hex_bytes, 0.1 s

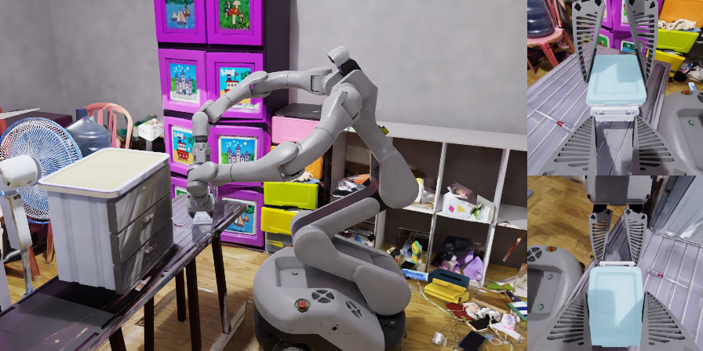R -253 776 1832, 4 91 -42, -100 1 -9, 96. L -250 812 1756, -6 73 68, 100 1 8, 64. Base. Camera 862, 0 34 94, 100 0 0

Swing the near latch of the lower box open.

7FC8008038008008003EE7CF7FF8128008008007C2800800800
